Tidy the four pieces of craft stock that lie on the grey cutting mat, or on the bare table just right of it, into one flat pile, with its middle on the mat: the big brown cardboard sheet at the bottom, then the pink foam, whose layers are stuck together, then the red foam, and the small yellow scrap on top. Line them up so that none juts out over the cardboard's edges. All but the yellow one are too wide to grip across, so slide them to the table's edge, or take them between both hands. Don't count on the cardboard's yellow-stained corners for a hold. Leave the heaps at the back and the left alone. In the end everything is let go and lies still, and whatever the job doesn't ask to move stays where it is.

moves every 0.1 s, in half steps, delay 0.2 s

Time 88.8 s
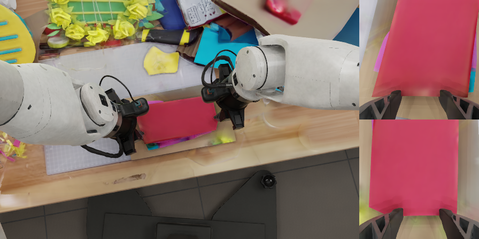C576 R519719309469595494479499598040e583603277 L472718299529595511535500406040e435581277

R487494498 L508496502
R487496496 L508496502
R487496496 L508496502
R487494496 L508496502
R487494496 L508496502
R487496496 L508496502
R487496496 L508496502
R487494496 L508496502
R487494496 L508496502
R487496496 L508496502
R487502496 L508506502
R487510496 L508514502
R487508496 L508512502
R487504496 L510506503
R496502500 L504504500
R504502502 L499504497
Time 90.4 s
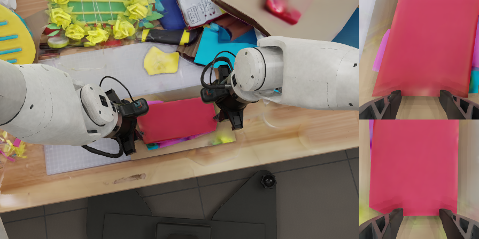C576 R519720309469595494480500598040e583605278 L472720299529595511535500406040e435583278

R507500499 L495502496
R511500501 L492500494
R513492502 L488494492
R513486504 L486488493
R513482506 L486482493
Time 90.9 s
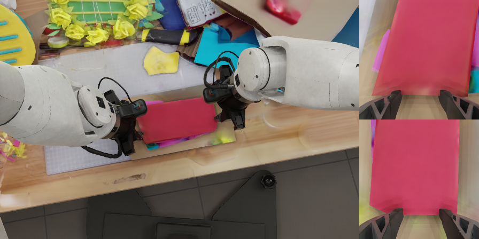C576 R520720309467594493478500598040e584605277 L472720299531594511535500406040e434583278

R512480503 L487480494
R512478503501502498540 L489482495499500502540
R512478503499502497540 L489482495499500502540
R509478504498500499528 L489482495499500502528
R509480504500500500508 L487482494499500502509
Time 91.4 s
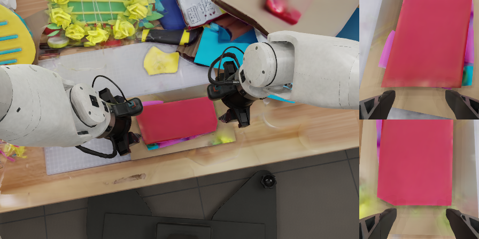C576 R521716309468594493479500598064e586602276 L470715299531594512535500406064e433579275

R509480504 L488482492
R510480503 L487482494
R507488503 L491490496
R505496503 L493498497
R505500503 L494500495
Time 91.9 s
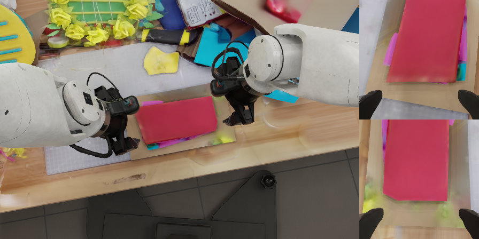C576 R522711309467594493478500598081e587599274 L469710298531594512534500406082e432575272

R505500503 L494500495
R505500503 L494502495
R505500503 L495502497
R504500502 L496500498
hold
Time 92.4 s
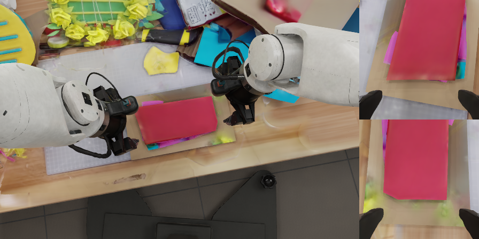C576 R523710309468594493478500598081e587599274 L469710298531594511534500406082e431574272

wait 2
R496500509504500497500e496502503
R485498531505500494500e485512513
R461496557508500493500e470526525
R440494578512502493500e458540533
R420488583512506493500e448554535
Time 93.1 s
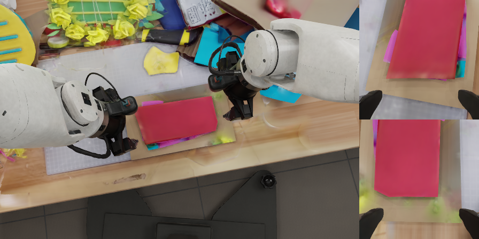C576 R522710314472596495479498598081e585601276 L468710298531594511534500406082e431574272

R405484581508514497500e440564533
R399484571503520504500e437568529
R405488554497526505500e439570521
R416492537494530508500e443568512
R430496520489528510500e453560506
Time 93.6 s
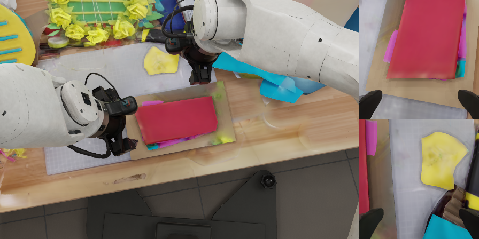C576 R502707335477597505491492599081e572614283 L468710298531594511534500406082e431574272

R449502509488522507500e462546501
R468504502493514505500e476528499
R483502498496506503500e491512500
R494500499
R494498499
